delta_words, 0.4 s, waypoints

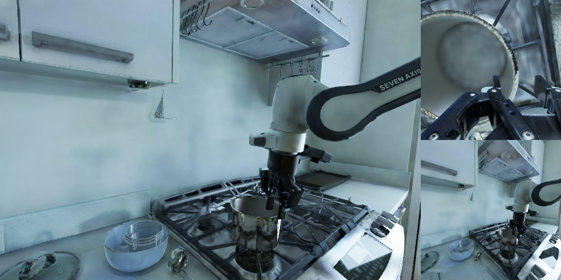R 182 235 544, -5 99 10, 39 11 -91, 43. Camera 401, 0 10 100, 100 -3 0

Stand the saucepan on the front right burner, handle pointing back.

R left 4 down 37 away 4 cw 1 open 1
